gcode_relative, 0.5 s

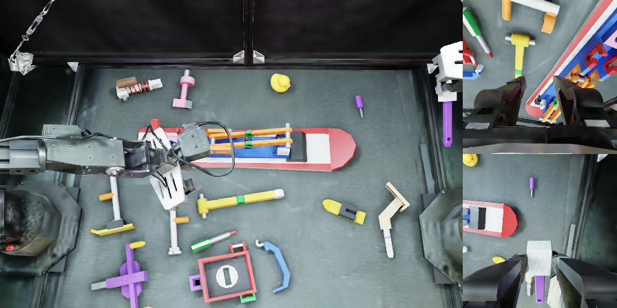R 203 -329 289, 21 10 -97, 13 -99 -7, 23. L 95 110 105, 13 -46 -88, 93 37 -5, 36. Camera -127 -7 849, 35 5 -94, 3 -100 -4

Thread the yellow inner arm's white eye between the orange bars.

T1 G91 G1 X-0.1 Y-0.1 Z-0.2 A0.0 B0.0 C0.0 S0.0
T2 G91 G1 X-24.7 Y-14.5 Z-24.0 A-1.2 B-2.1 C-7.6 S37.0
